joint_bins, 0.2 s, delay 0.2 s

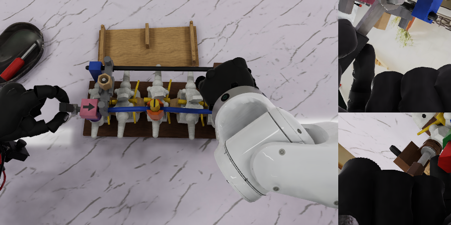R joints -37 -45 1 -123 -70 45 59, 382 -94 136, 0 -1 -100, -100 0 0, 24, tips -15 -125 207, -7 -154 200, -24 -125 103, -9 -127 94, 10 -120 89. L joints 101 -42 -66 -81 44 -41 49, 371 201 149, 2 -97 -23, 90 -8 42, 11, tips 3 150 190, 4 160 183, -15 136 94, 0 135 82, 16 127 79. Camera 151 -2 700, 35 2 -93, 0 -100 -2

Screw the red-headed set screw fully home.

128 142 130 125 145 97 96 77 128 128 128 128 128 128 128 128 128 128 128 128 128 128 128 128 128 128 128 128 128 128 0 128 128 128 128 128 128 128 128 128 128 128 128 128 128 128
